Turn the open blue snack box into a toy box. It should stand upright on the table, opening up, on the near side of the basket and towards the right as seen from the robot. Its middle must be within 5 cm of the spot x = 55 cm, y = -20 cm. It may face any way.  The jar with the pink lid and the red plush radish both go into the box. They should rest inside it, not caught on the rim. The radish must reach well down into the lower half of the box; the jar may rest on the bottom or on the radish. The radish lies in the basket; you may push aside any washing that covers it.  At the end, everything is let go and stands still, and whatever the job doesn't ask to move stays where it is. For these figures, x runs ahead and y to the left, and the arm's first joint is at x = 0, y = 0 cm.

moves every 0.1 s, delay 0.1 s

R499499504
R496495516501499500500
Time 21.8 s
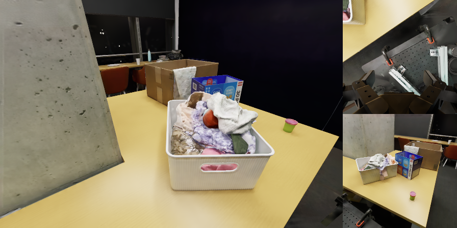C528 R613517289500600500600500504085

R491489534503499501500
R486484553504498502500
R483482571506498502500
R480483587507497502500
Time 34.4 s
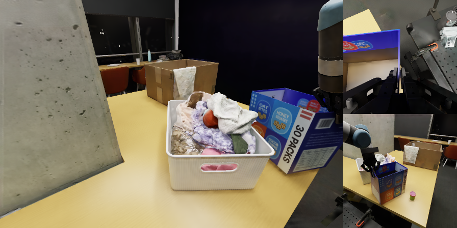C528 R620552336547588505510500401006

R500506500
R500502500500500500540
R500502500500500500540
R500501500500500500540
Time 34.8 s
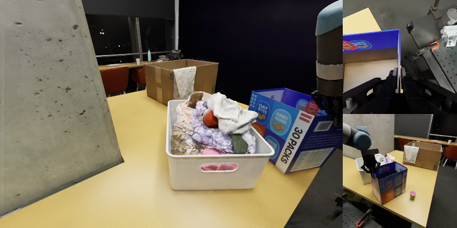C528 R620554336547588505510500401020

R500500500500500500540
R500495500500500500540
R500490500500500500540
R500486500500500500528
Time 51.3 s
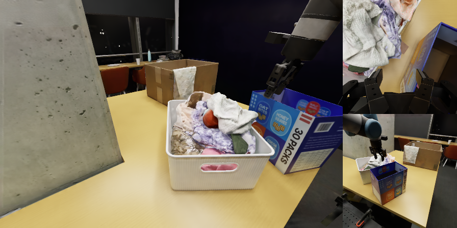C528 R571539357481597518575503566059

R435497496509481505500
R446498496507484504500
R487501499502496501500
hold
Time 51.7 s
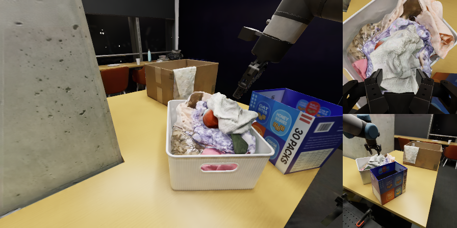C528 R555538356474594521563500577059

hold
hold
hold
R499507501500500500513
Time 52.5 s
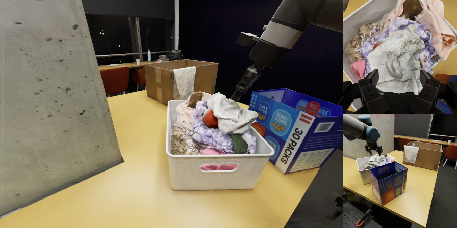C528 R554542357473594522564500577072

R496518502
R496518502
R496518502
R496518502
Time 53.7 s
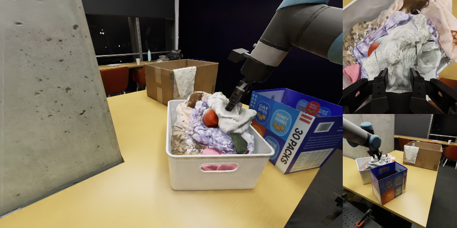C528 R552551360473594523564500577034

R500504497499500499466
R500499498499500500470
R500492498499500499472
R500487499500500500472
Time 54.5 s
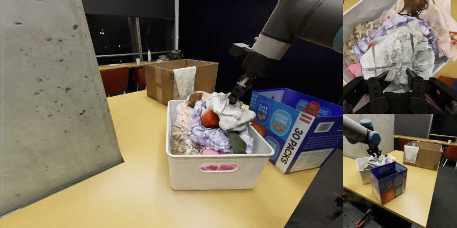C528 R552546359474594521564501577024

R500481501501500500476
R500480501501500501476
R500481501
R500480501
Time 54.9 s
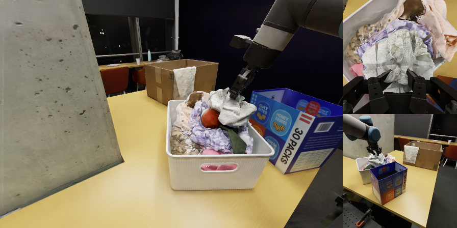C528 R552541359474594521564500577023

R500480501
R500480501
R500480501
R500480501
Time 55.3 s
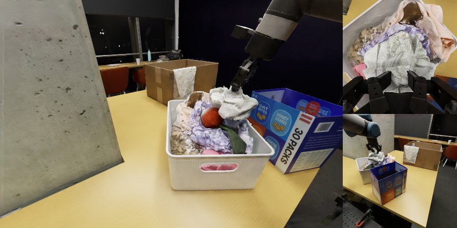C528 R552536359474594521564500577023

R500480501
R501480501
R501480501
R500480501
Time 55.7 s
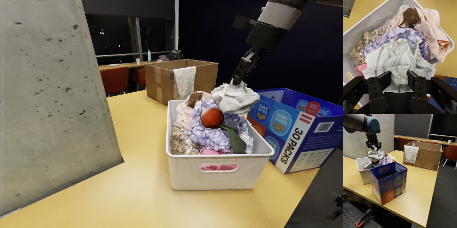C528 R552530359474594521564500577023

R500481501
R500480501
R501480500
R500485500
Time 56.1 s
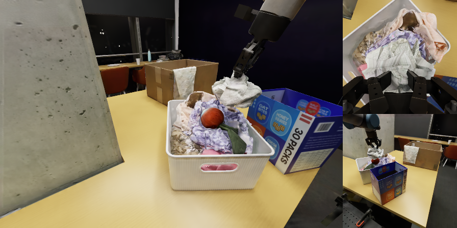C528 R552525359474594521564500577023

R500491500
R500495501
R500496501
R500496501
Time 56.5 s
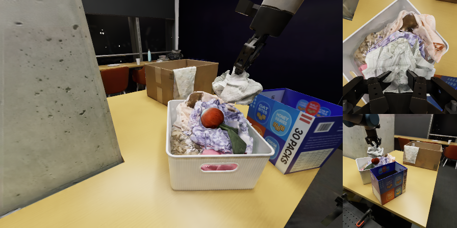C528 R552523359474594521564500577022

R500497501
R500497500
R500498500
hold
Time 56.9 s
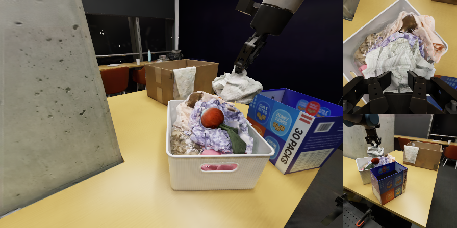C528 R552522359474594522564500577022

hold
hold
R478503492
R428509470
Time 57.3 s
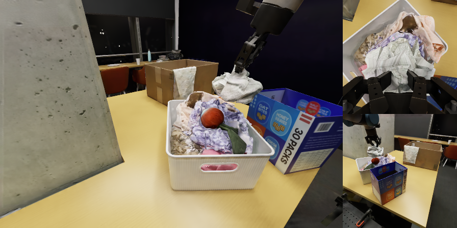C528 R551522359474594522564500577022

R385517444
R392518441
R443513465
R484506490500500499481
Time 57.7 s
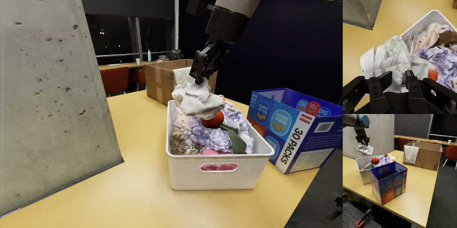C528 R517526341473594522564500577017

R499504500500500499483
R499504499499500500483
R499505499499499500483
R500505499
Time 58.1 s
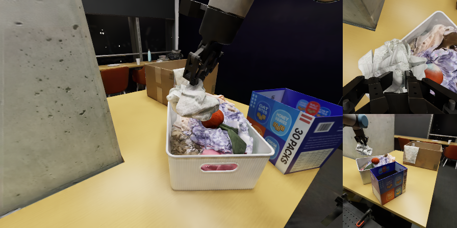C528 R516527341473594522564500577017

R500503500
hold
hold
hold
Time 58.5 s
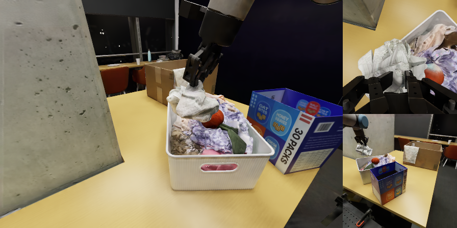C528 R516527341474594522564500577017

R500506499
R500512499
R500516500
R500516500
R500516500
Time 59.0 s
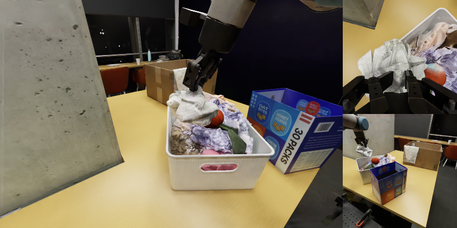C528 R516532341474594522564500577017

R500516499
R500517500
R500517500
R500517500
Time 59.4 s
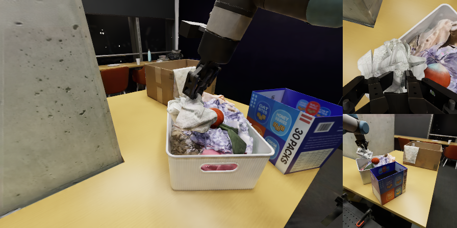C528 R516537341474594522564500577017

R500516499
R500516499
R500517499
R500517500
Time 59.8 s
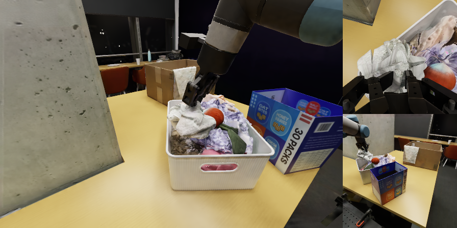C528 R516543341473594522564500577017

R500517500
R500516500
R501517499
R501517499
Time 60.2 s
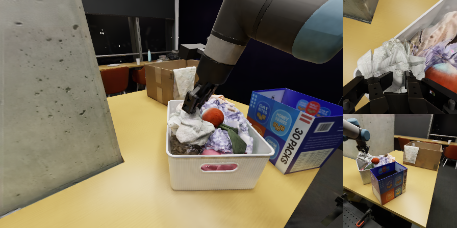C528 R516548341473594522564500577017

R501517499
R500512500
R501507499500500499540
R501503499500500499540
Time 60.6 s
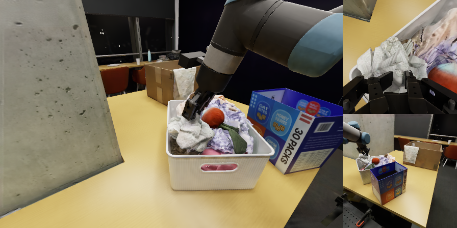C528 R516552341473594522564500577017

R501502499500500500540
R500502499499500500532
R500501500499500500519
R501500501500501500507
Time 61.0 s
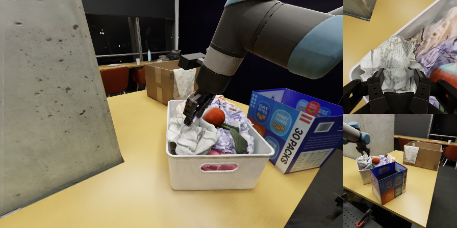C528 R516552341474594521564500577060

R501493501503503502500
R500487501505505505500
R499482501507506506500
R499482500507507507500
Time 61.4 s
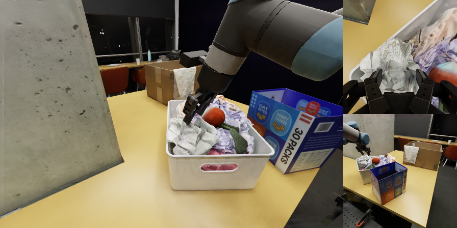C528 R516550341471592528568499574060

R499481500507507507500
R499480499507507507500
R499480499507506507500
R499480499507506507500
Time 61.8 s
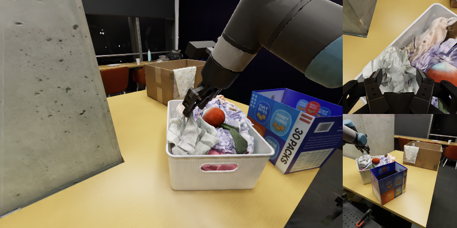C528 R516544342467586538574499567060

R499486499504504504500
R499492499502502502500
R500496499
R499496499
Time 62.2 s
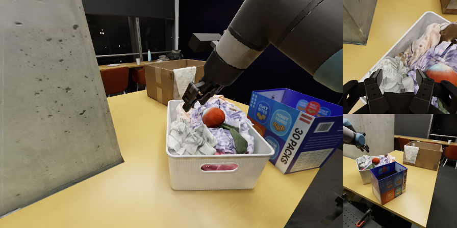C528 R516541342465583543577499564060

R500496499
R500497499
R500498499
hold
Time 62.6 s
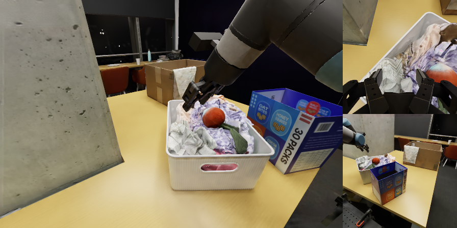C528 R516541342465583543577499564060

hold
R510504501
R532514504502502502500
R553523505504504504500
R550520503504504504500
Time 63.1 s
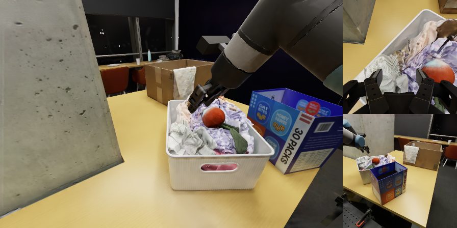C528 R526545342464581545578500563060

R528510501502502502500
R508502501
hold
hold
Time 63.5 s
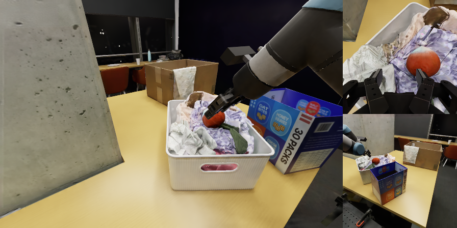C528 R533548342463580547579500561060

hold
R519509503
R552524505
R565528504
R542517502
R513504500
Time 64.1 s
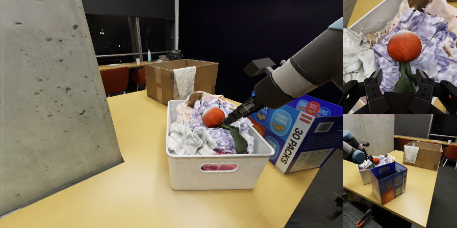C528 R550555344463580547579500561060

hold
hold
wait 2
R501503503500496500488
R501507506500492500488
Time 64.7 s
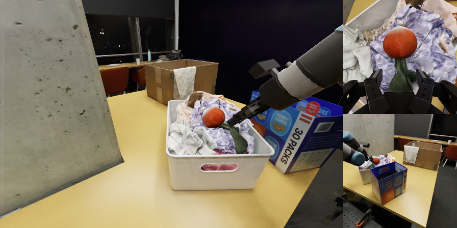C528 R550555344463580547578500562058

R500510508500493500490
R498512508
R496513507
R495513507
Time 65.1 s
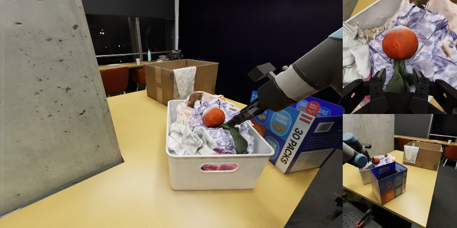C528 R550559346460580545574500567048

R494513507
R494512507
R494513506
R493513505
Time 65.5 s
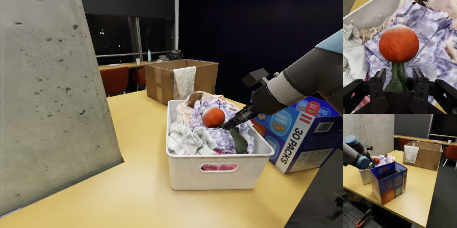C528 R548563349460580545574500567048

R495509503
R496504501
R498501500500500500460
R498501500500500500460
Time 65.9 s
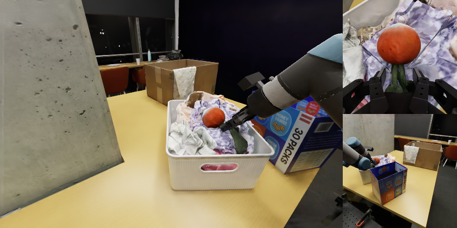C528 R547564350460580545574500567046

R499501500500500500460
R499502499500500500470
R499501500500500500479
R499501500500500500481
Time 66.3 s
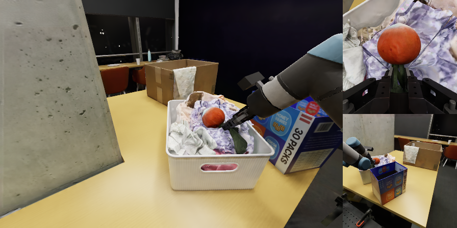C528 R547564350460580545575500567018

R499495500500500500482
R500489499500500500482
R500484499500500500483
R500482500
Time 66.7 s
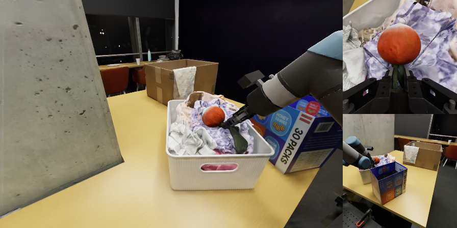C528 R547562350460580545575500567018

R500481501
R500481501
R500481500
R500480500
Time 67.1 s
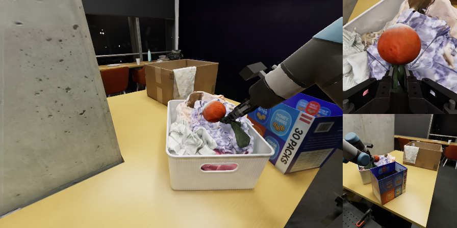C528 R547557350460580545575500567018

R500480501
R500480501
R500480501
R500479500
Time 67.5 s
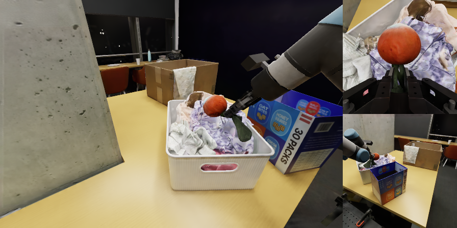C528 R547551350460580544575500567017

R500480501
R500480501
R500480501
R500479500
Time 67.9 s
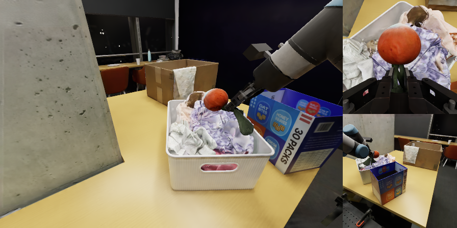C528 R547545350460580544575500567017

R500486500
R500492500
R500496500
R500496500
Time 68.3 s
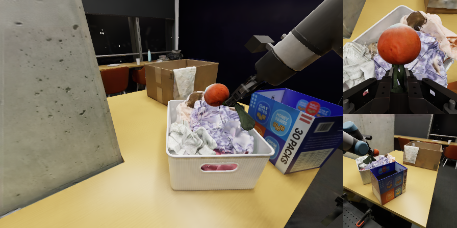C528 R547542350460580545575500567017

R500496500
R500497500
hold
hold
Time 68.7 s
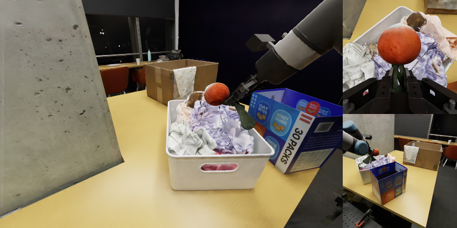C528 R547541350460580545575500567017

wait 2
R502499502499501499490
R507498506498502498490
R514495512496504497490
R523492518494506496490
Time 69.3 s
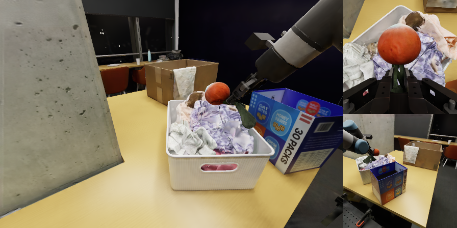C528 R549541351462582544576500565017

R532489523492508495490
R540486524490509494490
R546482524489511494490
R551478522488512493490
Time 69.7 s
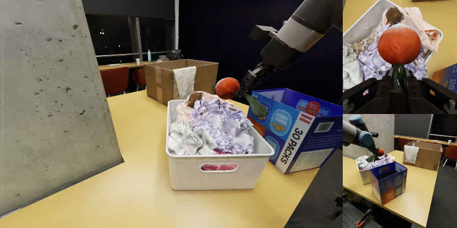C528 R562536359473589537582502557017

R556475518487512493490
R559473513486512493490
R561471507486512493490
R560469502487512493490
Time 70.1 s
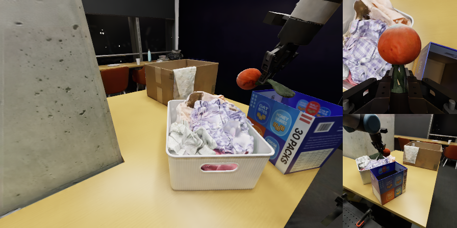C528 R582526364486596524590502543017

R558468497487512494490
R555468492488511495490
R550470489488510495490
R543473487490508496490
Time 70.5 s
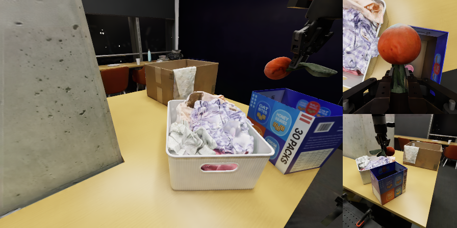C528 R602515361496600509595501530017

R535477488491507496490
R527483490494506498490
R517489495496504498490
R508496498
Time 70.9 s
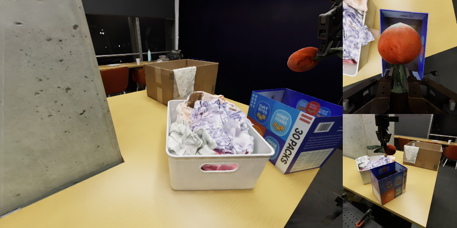C528 R612508357500600500597500523017

R503499500
R502501501
R501501501
R501501501
R501502501
R501502501
hold
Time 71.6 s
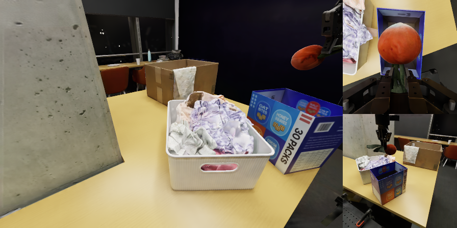C528 R613507357500600500597500522017

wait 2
R500507503
R499525510
R497550519
R497574525
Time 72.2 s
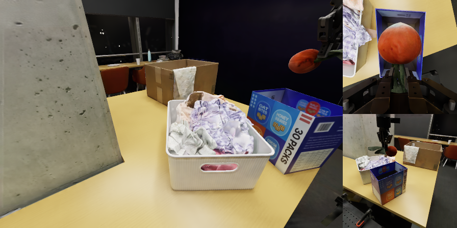C528 R612515361500600500597500522017

R497592525
R498603520
R499608513
R501606504
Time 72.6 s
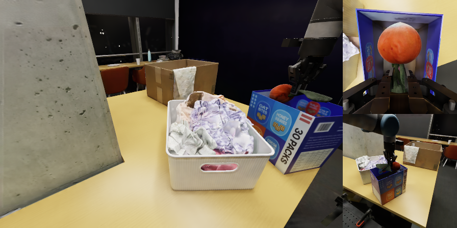C528 R611551369500600500597500522017

R502598496
R503582490
R503562489
R502539491
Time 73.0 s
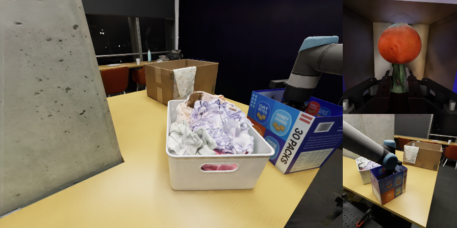C528 R612582366500600500597500522017

R501518496
R500505499
hold
hold
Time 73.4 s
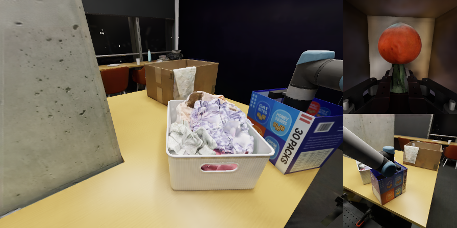C528 R613587365500600500597500522017

hold
R500500499500500500525
R500500500500500500525
R500500500500500500525
R500499500500500500516
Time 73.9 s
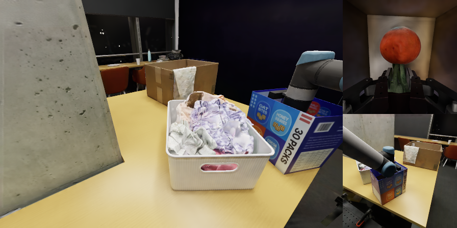C528 R613587365500600500597500522040

hold
hold
hold
R499492502
R498472506
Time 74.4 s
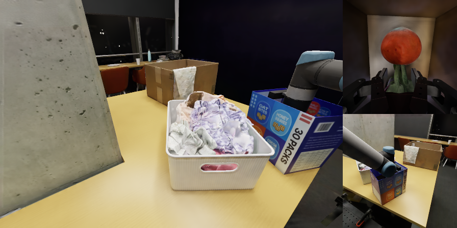C528 R613586365500600499597500522043

R497443511
R497417512
R497400507
R498393499
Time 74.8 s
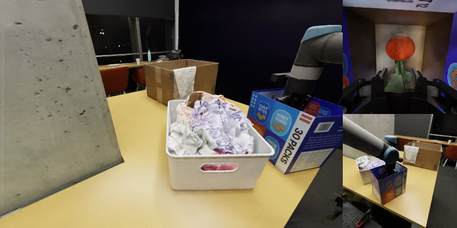C528 R612561369501600499597500522043

R498398491
R499415488
R499444489
R499473494
